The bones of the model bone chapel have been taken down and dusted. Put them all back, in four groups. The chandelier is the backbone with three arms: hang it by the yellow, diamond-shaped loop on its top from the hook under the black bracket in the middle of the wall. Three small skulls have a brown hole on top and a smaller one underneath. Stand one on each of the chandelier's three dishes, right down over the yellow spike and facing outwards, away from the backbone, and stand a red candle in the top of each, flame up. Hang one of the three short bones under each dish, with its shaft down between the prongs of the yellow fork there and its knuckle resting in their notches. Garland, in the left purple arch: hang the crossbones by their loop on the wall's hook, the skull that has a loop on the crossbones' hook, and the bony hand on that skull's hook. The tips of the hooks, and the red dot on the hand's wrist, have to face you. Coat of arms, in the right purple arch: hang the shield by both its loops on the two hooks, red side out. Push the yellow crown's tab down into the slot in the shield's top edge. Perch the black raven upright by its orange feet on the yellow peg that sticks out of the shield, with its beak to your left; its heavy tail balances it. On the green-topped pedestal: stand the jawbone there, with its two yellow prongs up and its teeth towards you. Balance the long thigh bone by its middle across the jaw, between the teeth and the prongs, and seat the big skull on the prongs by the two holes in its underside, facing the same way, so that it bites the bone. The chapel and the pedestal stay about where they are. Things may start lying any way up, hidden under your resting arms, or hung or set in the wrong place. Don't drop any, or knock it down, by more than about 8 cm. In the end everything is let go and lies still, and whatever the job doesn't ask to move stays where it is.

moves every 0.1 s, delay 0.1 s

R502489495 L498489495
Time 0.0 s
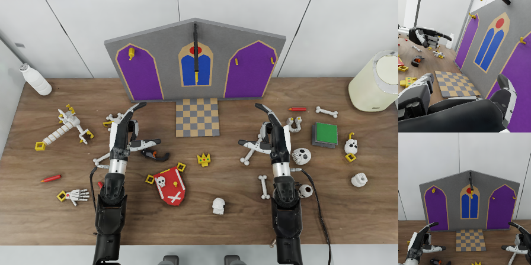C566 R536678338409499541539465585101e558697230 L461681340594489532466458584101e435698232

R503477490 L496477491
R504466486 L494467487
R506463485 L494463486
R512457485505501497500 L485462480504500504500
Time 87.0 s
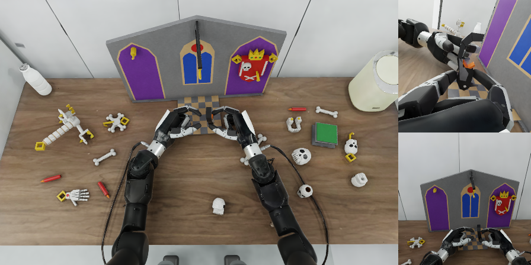C566 R508691348402514514510474596024e562690250 L494685344592462492502484599020e450691252

R506495502508500493490 L471487512508493508500
R508495503509501490490 L471484512510492509500
R509494503511501487490 L470481513511491511500
R507494502509500491490 L478484510508493508500
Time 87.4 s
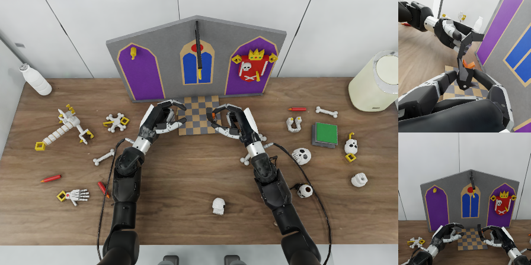C566 R511690349405526517506461592024e565689251 L483681349597475498495473596020e445691252

R507492502510499490490 L477481509509493508500
R508493502512499487490 L474480508511492510500
R510492503514500485490 L470476508514491512500
R511491503514500485490 L469475506514491513500
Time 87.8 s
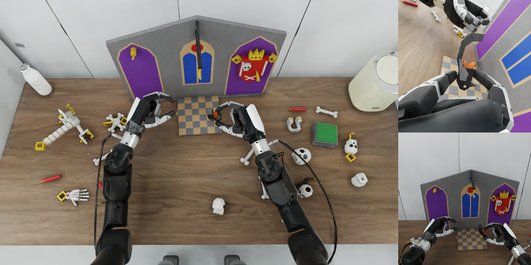C566 R514687350410538522498447585024e570687253 L474675352599488506490460591020e440690253

R510491502514500485490 L472476503513491514500
R509490502514499484490 L474476501513492514500
R509491503514499484490 L477478497514493514500e478498496
R510491503514500484490 L479481495513493515500
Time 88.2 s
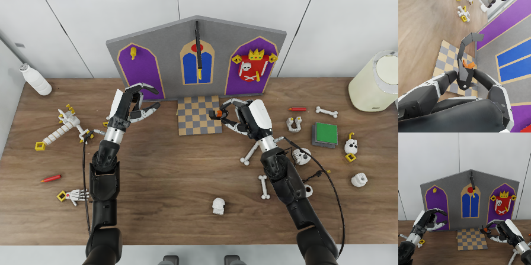C566 R517685351420552530485434574024e575684255 L464666353599504516489442581020e433690253

R510491503514500485490e521486509 L482485491512494516500
R510491503514499485490e522484509 L485487488512495515500
R510493503514499483490 L487491486512495516500
R510492504514500484490 L489495484511495517500
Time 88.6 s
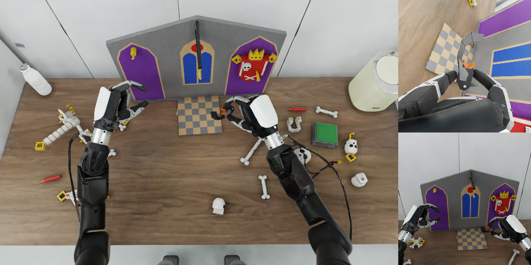C566 R521682352432561541470426560024e582679257 L457662350594522527497428570020e426690250

R510491503514500484490 L492500480509496517500
R510490503513500484490e519483508 L494504477508497517500
R511490503514500485490e520482508 L496511473507497518500e476503473
R511490503515499484490 L497516470506497519500e474503469
